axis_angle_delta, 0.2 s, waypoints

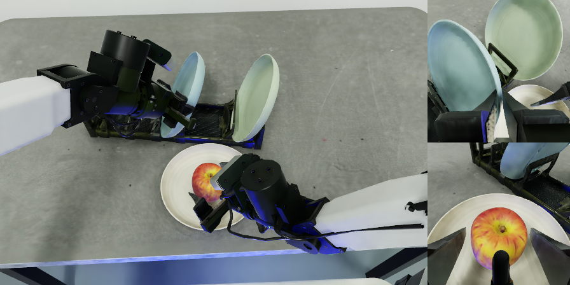R 263 -10 42, 61 61 -51, 71 -71 0, 86. L 366 27 146, 43 -59 -68, -73 -67 11, 6. Camera -44 -7 610, 58 -2 -82, -4 -100 0

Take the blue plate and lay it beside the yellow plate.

right position: -0.5 -0.4 0.5; rotation: -0.60 0.04 0.80 0.5; gripper: 8.7
left position: -0.3 -0.3 0.8; gripper: 0.0
